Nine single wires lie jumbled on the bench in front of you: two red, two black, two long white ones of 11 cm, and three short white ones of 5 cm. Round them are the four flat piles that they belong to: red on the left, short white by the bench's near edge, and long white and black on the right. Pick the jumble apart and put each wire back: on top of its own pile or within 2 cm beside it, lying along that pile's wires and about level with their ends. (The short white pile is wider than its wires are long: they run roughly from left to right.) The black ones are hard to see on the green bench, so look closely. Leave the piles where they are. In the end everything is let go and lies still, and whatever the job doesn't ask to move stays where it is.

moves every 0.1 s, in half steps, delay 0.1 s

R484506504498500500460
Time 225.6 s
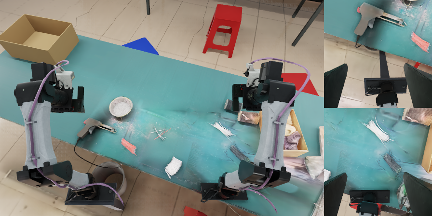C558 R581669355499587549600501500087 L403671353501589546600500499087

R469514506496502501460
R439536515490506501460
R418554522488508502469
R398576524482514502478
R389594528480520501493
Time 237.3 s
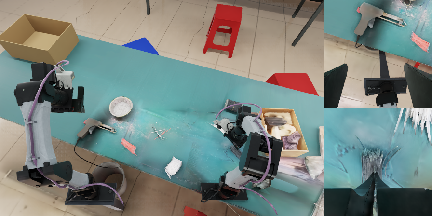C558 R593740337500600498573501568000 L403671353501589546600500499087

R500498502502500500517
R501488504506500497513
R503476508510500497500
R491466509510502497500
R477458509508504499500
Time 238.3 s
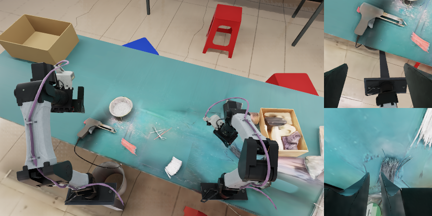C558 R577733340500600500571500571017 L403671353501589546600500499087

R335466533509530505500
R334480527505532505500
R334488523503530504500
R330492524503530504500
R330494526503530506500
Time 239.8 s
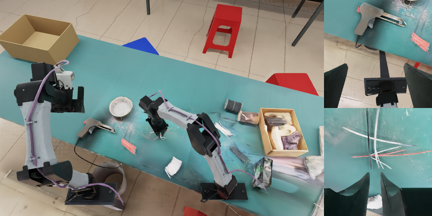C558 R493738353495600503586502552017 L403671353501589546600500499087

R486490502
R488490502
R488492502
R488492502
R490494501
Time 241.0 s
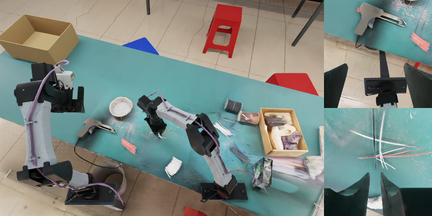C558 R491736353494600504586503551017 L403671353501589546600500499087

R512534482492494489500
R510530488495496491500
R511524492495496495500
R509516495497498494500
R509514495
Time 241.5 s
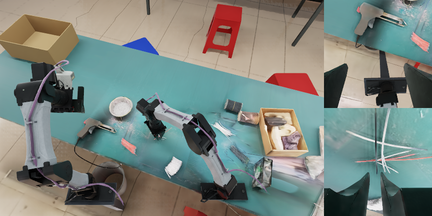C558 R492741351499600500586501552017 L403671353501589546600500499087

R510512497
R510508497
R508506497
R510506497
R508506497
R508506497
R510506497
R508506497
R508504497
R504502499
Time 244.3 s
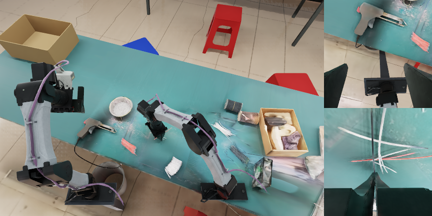C558 R494742349501600499585500553000 L403671353501589546600500499087

R500450514510500515500
R496464515508502511500
R498472512505502509500
R496474513505502509500
R496472513505502509500
R495474511505502507500
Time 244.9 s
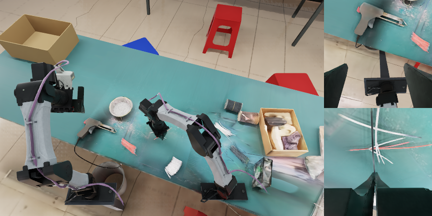C558 R496738350498600501584501554000 L403671353501589546600500499087

R495480507505502505500
R494490503
R496496503
hold
hold
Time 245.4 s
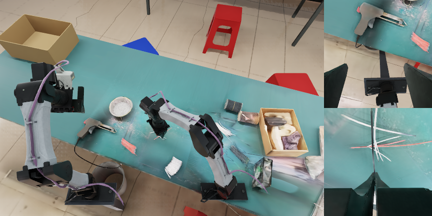C558 R495735351496600504585502553000 L403671353501589546600500499087

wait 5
R514494496
R529490494500498500500
R570486482498496500500
R603486473498494498500
R640488462495490495500
R658490458495486495500
R667496454495484495500
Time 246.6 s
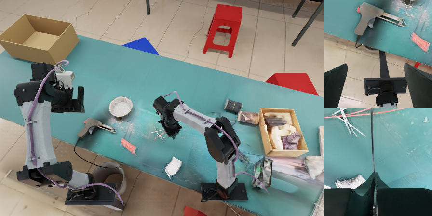C558 R513731347496600505585501552000 L403671353501589546600500499087

R667502454495482497500
R667508452494480497500
R667510452493476495500
R667514450491474495500
R666516448491472495500
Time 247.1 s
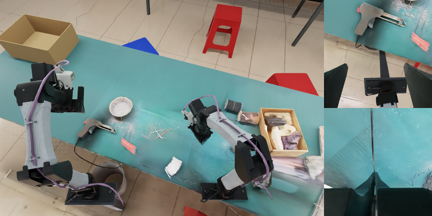C558 R549728339497600505584500554000 L403671353501589546600500499087

R666522446489472495500
R664524443487468496500
R652530444488466498500
R640534446488466498500
R617538453488466500500
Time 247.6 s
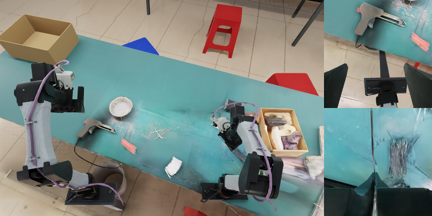C558 R585730331500600504583498556000 L403671353501589546600500499087

R597540460490468499500
R570542468488470502500
R550546469486474504500
R529544474486480504500
R515540476486484504500
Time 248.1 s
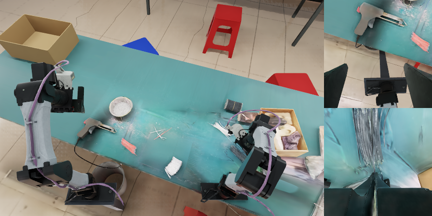C558 R604735327502600505577496564000 L403671353501589546600500499087

R503534477487488506500
R499530478487492506500
R497526480489494506500
R493526481489494506500
R491524479489496506500
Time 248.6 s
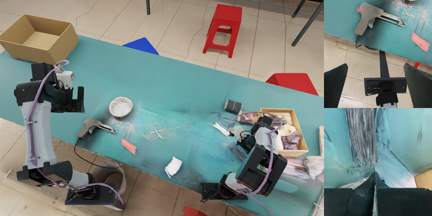C558 R606736326502600504574496567000 L403671353501589546600500499087

R491524479489496506500
R491524481489496506500
R494518485490498503500
R497510490494498503500
R499504496
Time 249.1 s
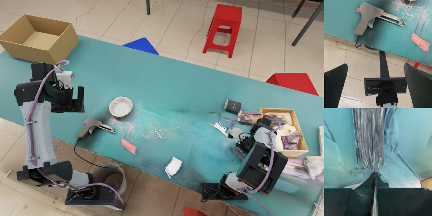C558 R605739324500600500573500568000 L403671353501589546600500499087

hold
hold
hold
hold
R500500500500502500517
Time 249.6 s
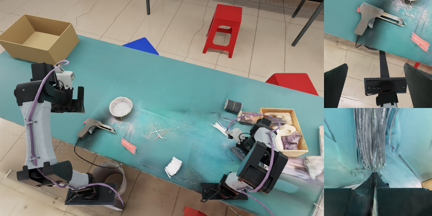C558 R605739324499600499573501569000 L403671353501589546600500499087

R500498500500502500517
R503488504504502497513
R503478506509502495500
R491468511509494493500
R478460517509488495500
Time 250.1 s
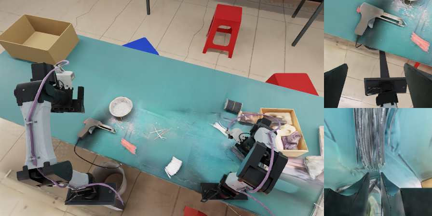C558 R605739324500600499573501569016 L403671353501589546600500499087

R443456524506472497500
R414452538506462497500
R382450553510450497492
R365454561512446496492
R352458567512446498500
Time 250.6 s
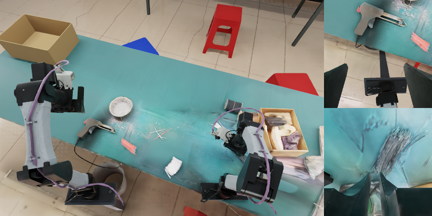C558 R588733328500600500549500587011 L403671353501589546600500499087

R348464566512448498500
R343472562510448499500
R343480558506448499500
R341484561506446501500
R339488563508444503500
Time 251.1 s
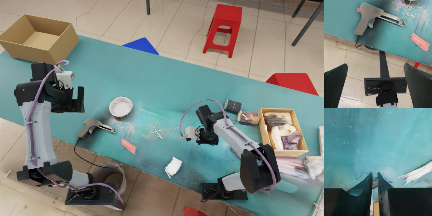C558 R556730340501600501504499600008 L403671353501589546600500499087

R335492563509442505500
R333494564509438505500
R331498564509434505500
R329500564507430505500
R339506559507432505500
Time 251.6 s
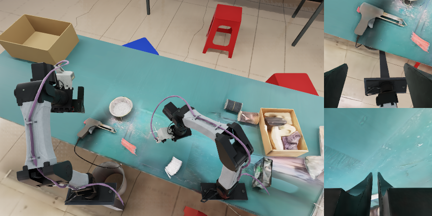C558 R523732351500600503463497593008 L403671353501589546600500499087

R348508554505434505500
R376510540503444506500
R397510531503452506500
R430506516501466504500
R447502507501474504500
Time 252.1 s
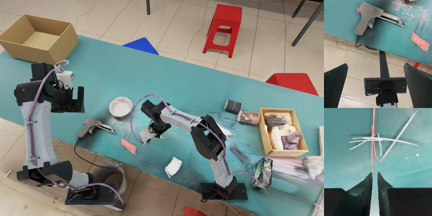C558 R499737361497600505433495574008 L403671353501589546600500499087

R464496501501484504500
R471492498501490506500
R475490497501494506500
R477488497501494506500
R477488497499496504500
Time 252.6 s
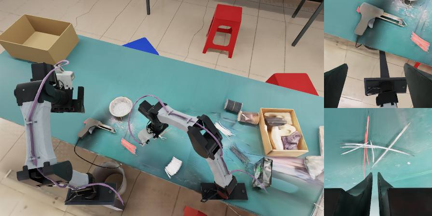C558 R496738362498600505428495569008 L403671353501589546600500499087

R477490497499496504500
R479492497501496504500
R489498495
R495500497
hold
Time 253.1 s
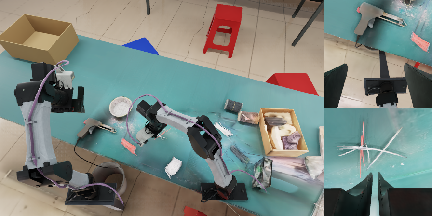C558 R493736362496600505426493567008 L403671353501589546600500499087

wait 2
R500502500
R500506498
R499514494498500498500
R503520490495498497500
R505522489495498495500
R505520489495500495500
R505516491
R503512495
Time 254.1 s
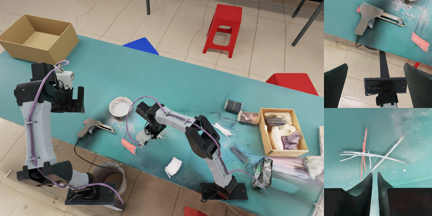C558 R493739361497600503426496567008 L403671353501589546600500499087

R504506497
R504504497
R503504495
R504504497
R503504495
R503504495
R503504495
R503504495
R506504497
R506504497
R506504497
R504504497
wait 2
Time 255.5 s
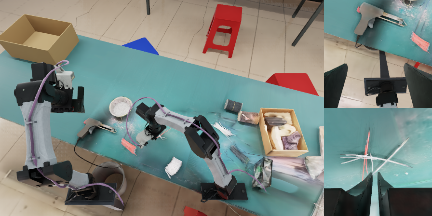C558 R493740360498600502426497567008 L403671353501589546600500499087

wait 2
R502506500
R504512497498500498500
R504518497497500496500
R502522498497500496500
R502520500
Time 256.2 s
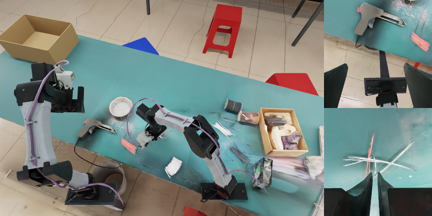C558 R494742359500600501426500567008 L403671353501589546600500499087

R500516500498500498500
R498508502
R496504503
R496504503
R496504503
R496504503
R496504503
R496504503
R496502503
R496502503
R496502503
R496502503
R496502503
R496502503500500500493
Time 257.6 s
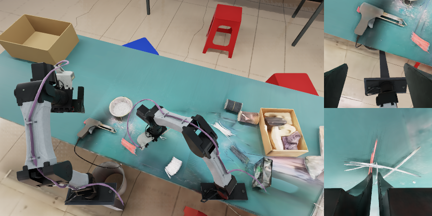C558 R495744359501600499426502567008 L403671353501589546600500499087

R498504502500500500493
R493496507503498504500
R491488507503498506500
R487470510507498509500
R484450514510498513500
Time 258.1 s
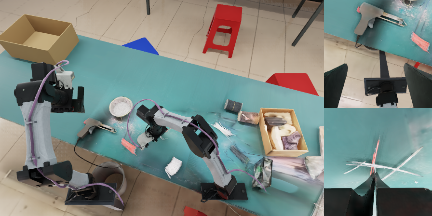C558 R496744358502600499427503568000 L403671353501589546600500499087

R483440508512498514500
R480430505515498518500
R484432504512498516500
R494440499510498511500
R498454498507498507500
R500460498507498505500
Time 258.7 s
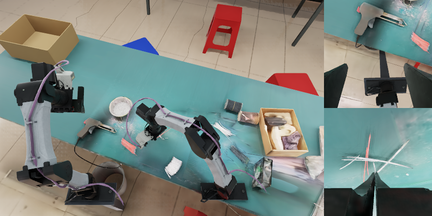C558 R493740359497600502426496567000 L403671353501589546600500499087

R500458498507498505500
R500460498507498505500
R500462500507498505500
R500474502
R504490499
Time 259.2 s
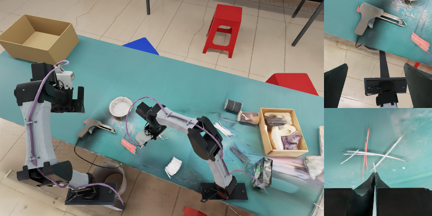C558 R492736359494600505426492567000 L403671353501589546600500499087

R504502499
R504502499
hold
hold
R505494493500510500500
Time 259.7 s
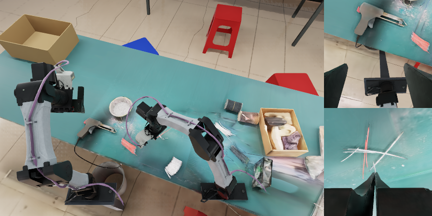C558 R493735359494600505426492567000 L403671353501589546600500499087

R512488482500520498500
R522480455498540498500
R533472433498558498500
R546472411496580499500
R554478397496598499500
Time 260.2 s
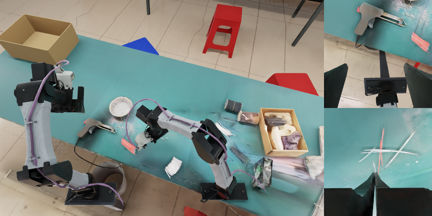C558 R496733353496600505435494576000 L403671353501589546600500499087

R561490386496610499500
R562498382494614499500
R557508389494612499500
R550516398494608501500
R536526414496596503500
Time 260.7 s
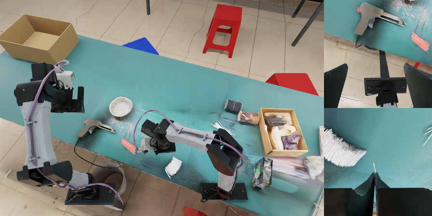C558 R510731328502600502494498600000 L403671353501589546600500499087

R526530428496584503500
R515530447496568503500
R509530460496556503500
R500524474497540505500
R498520482497530505500
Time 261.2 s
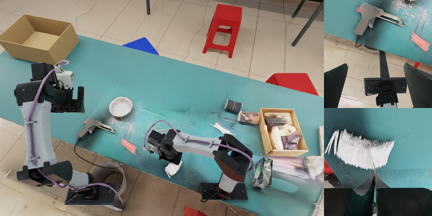C558 R516737316503600501536498593000 L403671353501589546600500499087

R494512489497522505500
R493508491496516503500
R493504495496510503500
R492504497499506504500
R494504497499506504500
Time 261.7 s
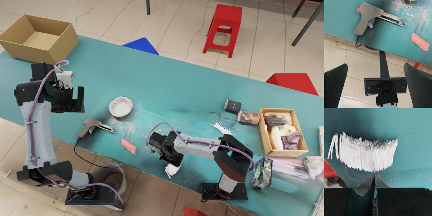C558 R517738315503600500545498589000 L403671353501589546600500499087

R494504497498504502500
R495502497
R496502499
R496502501
hold
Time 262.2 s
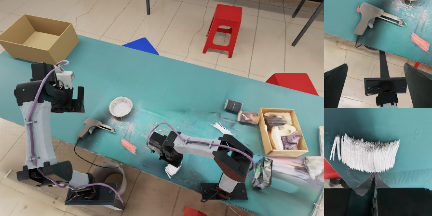C558 R516739314502600500547499588000 L403671353501589546600500499087

hold
hold
R498500500500500500517
R498500500500500500517
R494490503503500506513
R493478505503500510500
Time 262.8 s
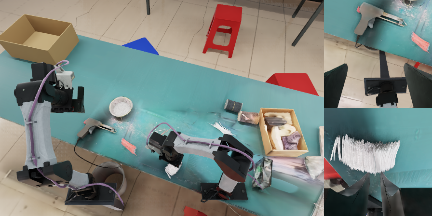C558 R516739314501600500547500588016 L403671353501589546600500499087

R490466512505496509500
R488454518505492507500
R477444550505482505500
R465436582507472505500
R452456620509462505500
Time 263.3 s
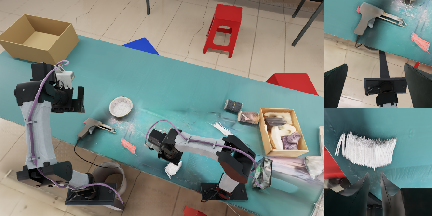C558 R513732318498600501543500590017 L403671353501589546600500499087

R453484640508454501500
R461510641506450497500
R466524632505448495500
R474530605506454497500
R481534581504460497500
